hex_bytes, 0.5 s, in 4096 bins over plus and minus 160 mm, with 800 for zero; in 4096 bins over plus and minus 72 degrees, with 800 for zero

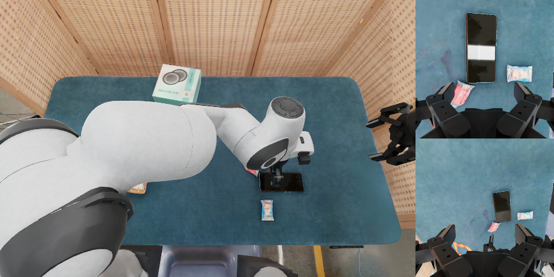R 439 552 216, -29 95 6, -17 1 -99, 85. L 222 737 181, 15 97 -19, -1 -19 -98, 85. Camera 859, 1 93 37, 100 -1 0

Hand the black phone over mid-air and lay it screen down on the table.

86A7D07E18008008000069338649068DC74A805000
